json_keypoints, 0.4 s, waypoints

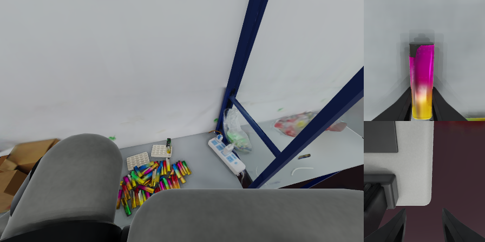R 67 -198 -167, -1 0 -100, 1 -100 0, 38. L 377 442 12, 8 -1 -100, -13 -99 0, 19. Base. Camera 64 62 717, 70 1 -72, 0 -100 0
{"right": {"points": [67.7, -198.0, -47.5, 66.5, -169.2, -167.6, 66.8, -227.5, -167.4]}, "left": {"points": [367.4, 443.3, 132.0, 374.1, 422.3, 12.4, 379.2, 461.2, 12.3]}, "base": [0.0, 0.0, 0.000]}

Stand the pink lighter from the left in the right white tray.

{"right": {"points": [68.4, -197.9, -47.5, 65.8, -169.4, -167.6, 66.2, -227.3, -167.4]}, "left": {"points": [368.9, 451.4, 132.3, 370.4, 431.9, 12.7, 383.0, 464.0, 12.6]}, "base": [-0.6, -0.7, 0.000]}
